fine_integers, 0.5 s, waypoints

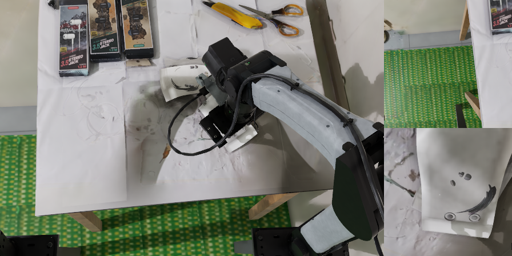R 260 -167 74, 0 -5 -100, 59 -80 5, 98. L 278 357 314, 46 1 -89, -1 -100 -2, 98. Camera 2 -5 849, 31 -9 -95, -3 -100 8
26018,-16677,7399,29345,9647,-213,9820,27801,35712,31380,-30387,280,-7353,9820

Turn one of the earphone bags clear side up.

27181,-16985,4363,28905,8822,2446,9820,27800,35711,31381,-30387,280,-7353,9820
